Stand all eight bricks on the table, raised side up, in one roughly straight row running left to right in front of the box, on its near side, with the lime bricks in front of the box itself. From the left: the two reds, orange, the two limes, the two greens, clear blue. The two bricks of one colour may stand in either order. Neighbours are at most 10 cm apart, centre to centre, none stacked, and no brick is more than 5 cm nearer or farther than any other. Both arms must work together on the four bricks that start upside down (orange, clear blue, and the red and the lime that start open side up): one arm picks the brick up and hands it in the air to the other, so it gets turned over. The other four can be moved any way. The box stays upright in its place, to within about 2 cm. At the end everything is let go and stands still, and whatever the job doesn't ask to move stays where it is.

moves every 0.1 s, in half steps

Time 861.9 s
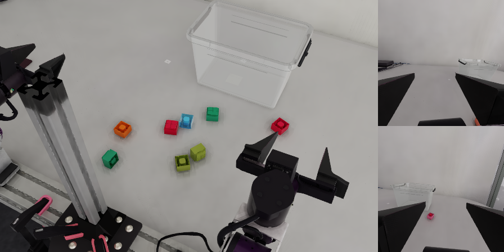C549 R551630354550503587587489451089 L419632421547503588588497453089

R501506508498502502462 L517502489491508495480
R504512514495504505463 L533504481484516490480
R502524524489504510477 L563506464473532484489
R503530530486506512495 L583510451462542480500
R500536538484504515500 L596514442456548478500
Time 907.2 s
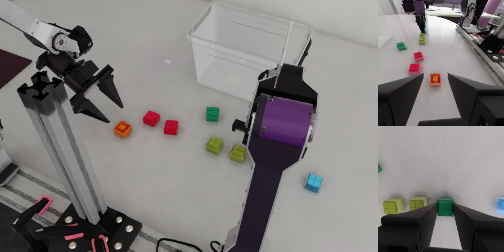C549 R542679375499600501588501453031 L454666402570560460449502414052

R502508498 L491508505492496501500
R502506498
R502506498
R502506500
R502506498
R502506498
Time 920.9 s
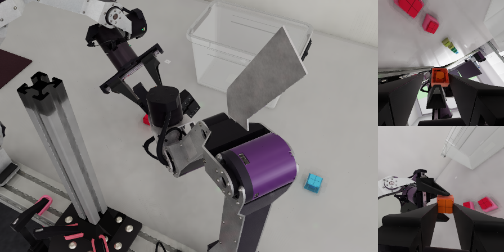C549 R479647397474535590553583484029 L480646396558548434581456539052

R518500473482494491490 L470472541
R529512477472490486490 L456464557
R543522491461490482490 L455462564
R547524505458490480490 L457464561
R549530515454490479490 L467474550
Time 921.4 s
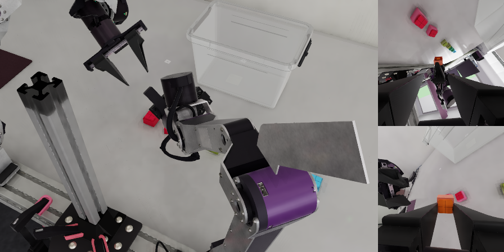C549 R487654392474566571568564465029 L470638407558548434581456539052

R547536519452490477490 L476482538
R546546519450490475490 L487492520
R543550518450490475490 L496498511
R537554516448490478490 L499502504
R535558515448490478490 L499502504
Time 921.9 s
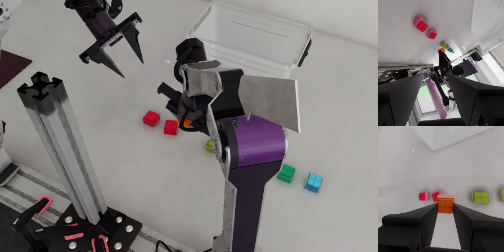C549 R498665394486594533583529452029 L468636410559548435580456540052

R526560514450490477490 L499502504
R522562509452490477490
R511558506463490484490
R503554506472494488490
R500540502485496494490
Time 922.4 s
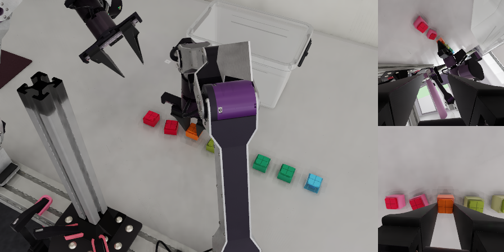C549 R502678396500600501588501453030 L468636410559548435580456540052

R498530502
R498516500
R498506500
R498504500
R496504501
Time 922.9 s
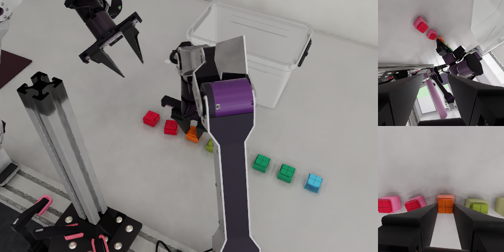C549 R502680396500600500589500454030 L468636410559548435580456540052

R498502500
R498502500
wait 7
R498502500500500500517
R498502500500500500517
R500500500500500500514
hold
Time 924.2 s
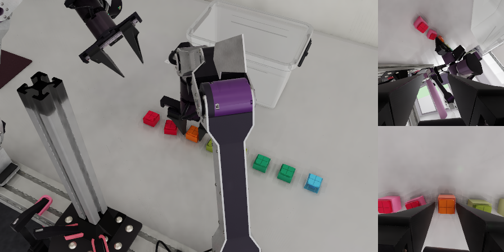C549 R501680396500600500589500455046 L468636410559548435580456540052

hold
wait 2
R500476500
R500452500
R500416502
R499390508
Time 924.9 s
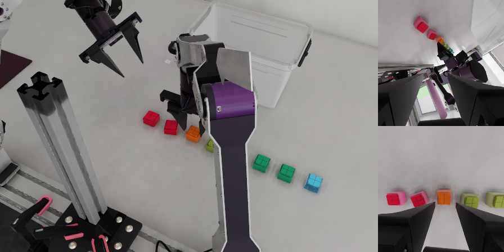C549 R502671395501600497589498455046 L468636410559548435580456540052

R500404510
R499426508
R499462504
R500486502
hold
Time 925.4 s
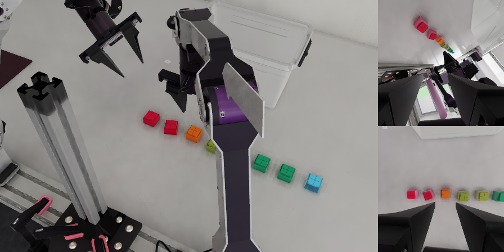C549 R502659396500600500589500455046 L468636410559548435580456540052

hold
hold
hold
hold
hold
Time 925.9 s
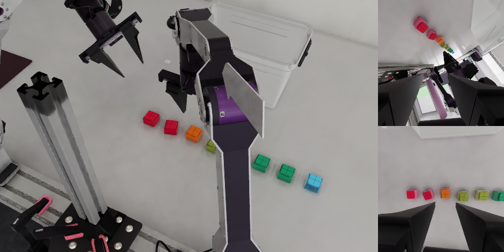C549 R502659396501600500589500455046 L468636410559548435580456540052

hold
hold
hold
hold
hold
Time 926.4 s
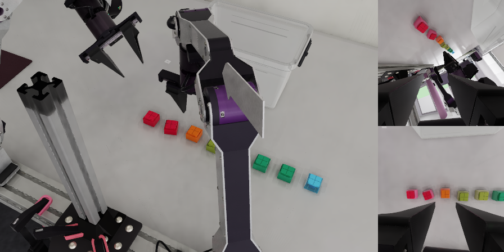C549 R502659396501600500589500455046 L468636410559548435580456540052

done
